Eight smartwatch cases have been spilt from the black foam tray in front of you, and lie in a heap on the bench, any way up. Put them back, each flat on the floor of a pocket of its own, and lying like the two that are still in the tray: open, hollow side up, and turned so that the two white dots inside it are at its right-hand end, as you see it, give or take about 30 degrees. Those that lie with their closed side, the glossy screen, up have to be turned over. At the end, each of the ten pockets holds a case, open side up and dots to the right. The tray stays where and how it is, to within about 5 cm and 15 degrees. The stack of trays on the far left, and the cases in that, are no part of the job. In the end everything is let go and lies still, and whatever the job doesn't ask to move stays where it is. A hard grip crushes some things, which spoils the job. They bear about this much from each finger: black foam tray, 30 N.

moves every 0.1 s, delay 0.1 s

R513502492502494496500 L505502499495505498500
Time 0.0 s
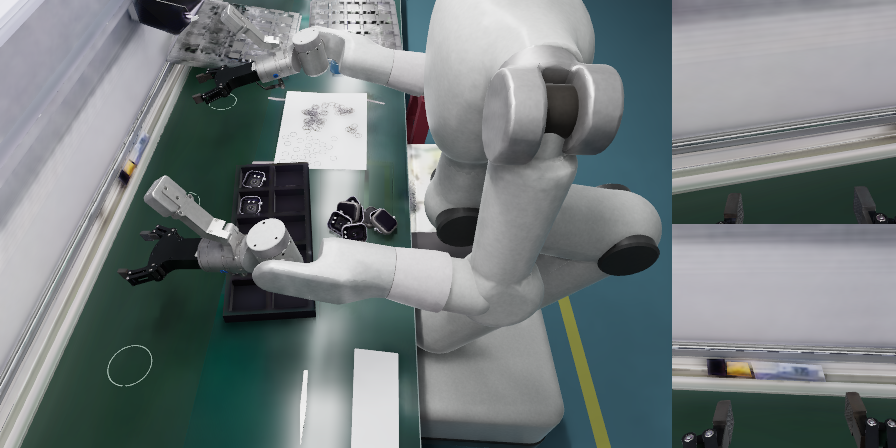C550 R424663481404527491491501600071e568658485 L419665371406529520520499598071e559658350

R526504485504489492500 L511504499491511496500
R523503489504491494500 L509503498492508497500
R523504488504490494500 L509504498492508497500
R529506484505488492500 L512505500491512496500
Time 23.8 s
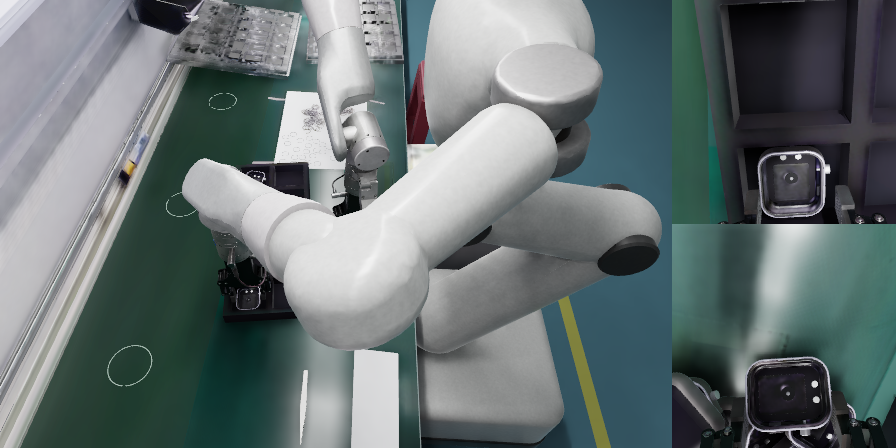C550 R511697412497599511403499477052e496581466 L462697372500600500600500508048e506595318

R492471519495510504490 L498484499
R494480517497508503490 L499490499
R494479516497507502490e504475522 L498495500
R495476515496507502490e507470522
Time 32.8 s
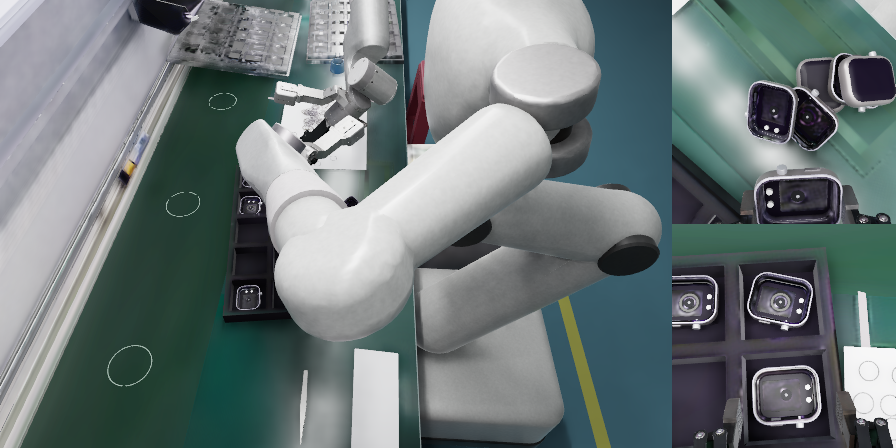C550 R477692452436577495492500600060e518601524 L502687415532587537573501432052e503598322

L498499500
L498499500
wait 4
R501497499501492501500 L494499487499506504490
R501494498502484503500 L487499475497512508490
R500493502503482504500 L485499469495514509490
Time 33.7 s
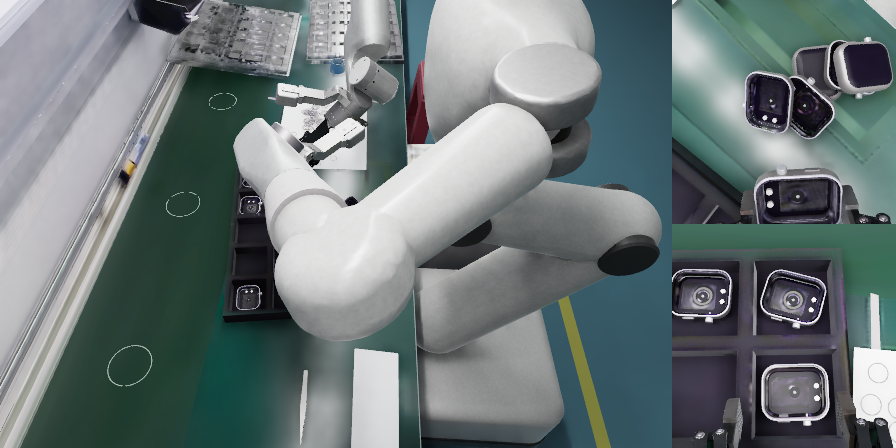C550 R478691450436576488480499598060e520599526 L498686410530590532567504426052e504596321

R500493503503482504500e523491520 L485499469495514509490
R501494502504482504500e526495521 L485499469495513509490
R503497503503483504500 L485499469495513509490
R505499500503482503500 L486498469496514508490
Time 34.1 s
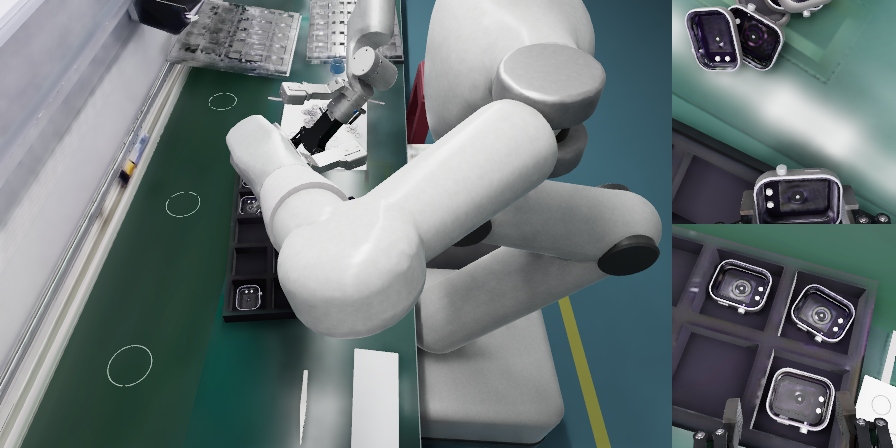C550 R479689449437572472453493588060e527595533 L492686397523595520550506413052e505591318

R505500501503482503500 L486498469496514508490
R503499500503482504500e523500513 L486500469495513509490
R502500502504483504500e525504513 L486500469495513509490
R504502502503484504500 L488505471496514508490
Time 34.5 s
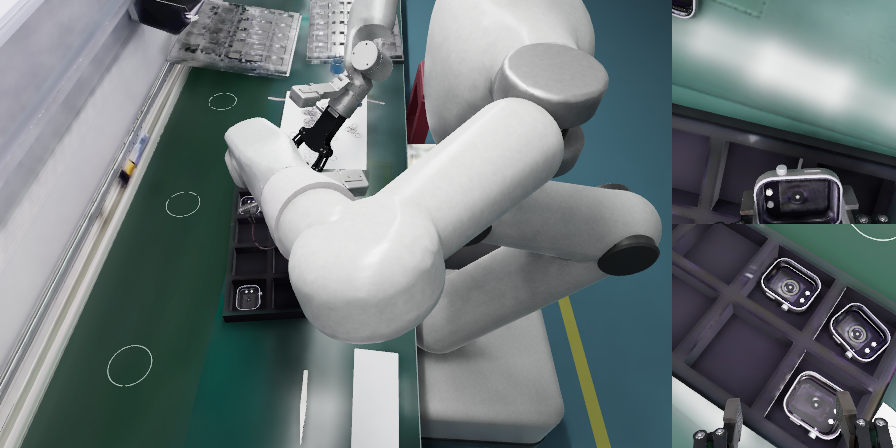C550 R481688446443571458431487571060e533593537 L486686384513599509530505405052e508587315

R505502500503483504500 L488509473496514508490e504491495
R504502501504483504500 L491516477495513508490e502494498
R502500501504483504500e514501506 L491521478495513509490
R502500500503482504500e515504506 L498515488498508504490
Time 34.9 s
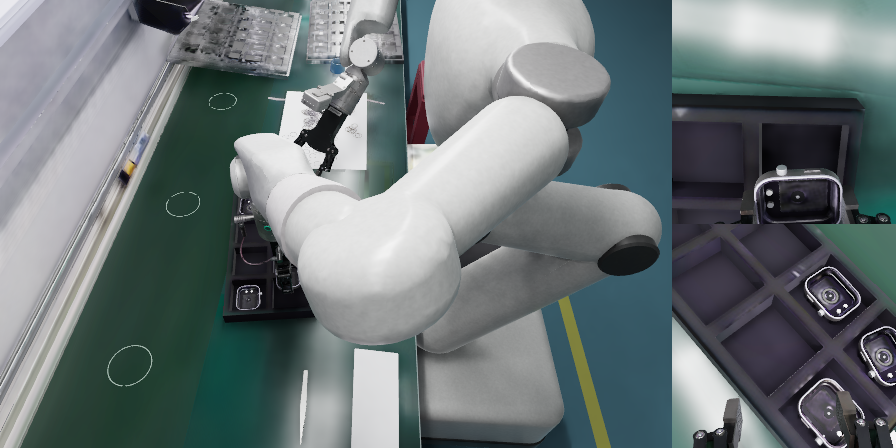C550 R484688444452569446415480549060e537592539 L479691374500600501510501400052e509585313

R504502501503483503500 L505506496
R504502500503483503500 L503501500
R502500499503482504500 L502501500
R502501498503482505500e500501500 L502501500
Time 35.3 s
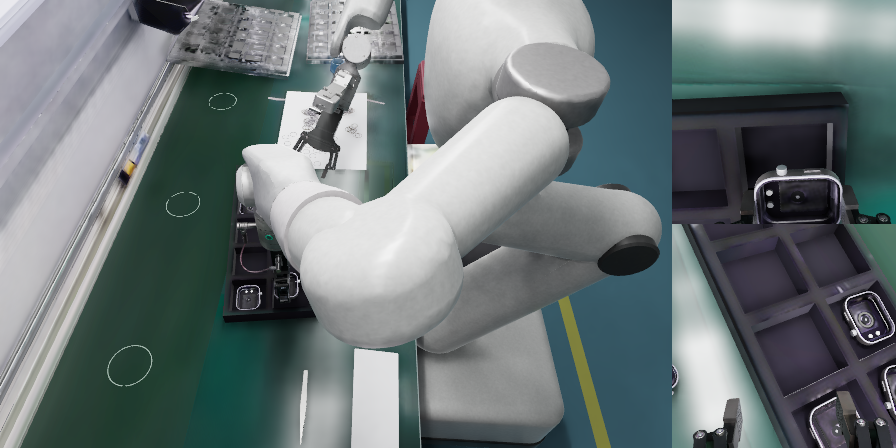C550 R487688443464570438407475527060e540592540 L480693373500600501508501400052e510585313

R502500498503482505500e500503500 L502501500
R504501498503482504500 L502501500
R504501498503482504500 L502501500
R503500497503481504500
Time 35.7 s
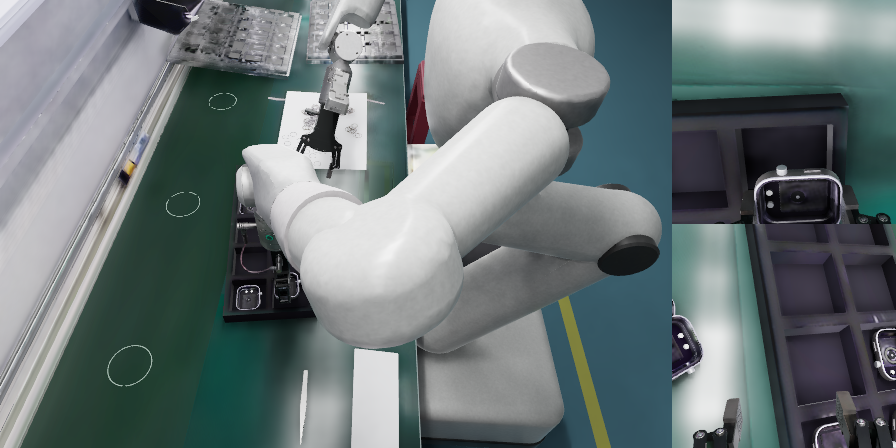C550 R490688441479570432405468496060e538591539 L480693373500600501508501400052e510585313

R503501497503481504500
R502500497503482504500
R503500497503481504500e490502494
R503500497503481505500e489503494
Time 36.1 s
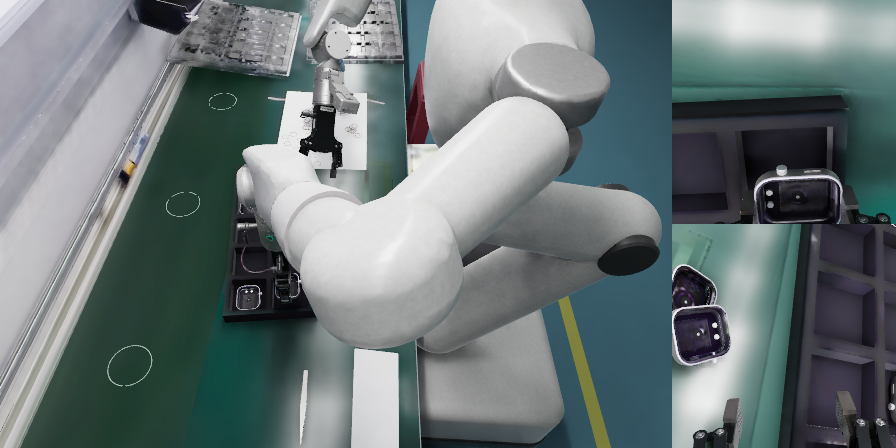C550 R493688440493572431411465472060e533590537 L481693373501600501508501400052e510586313

R503501496502482504500
R504501495503481504500
R502500496503481505500
R502499495503481505500
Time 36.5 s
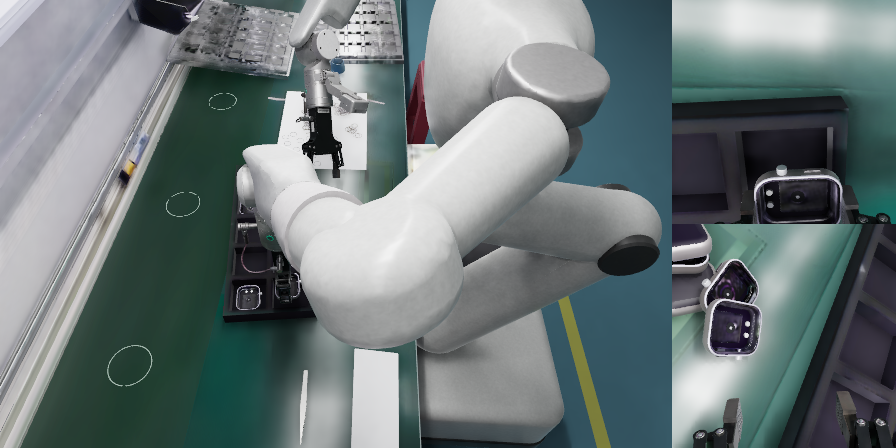C550 R496689438510575434426461444060e527590533 L481693373501600501508501400052e510586313

R502500496503482504500
R502499495502481504500
R502500495502481505500
R502500495503481505500e486503487
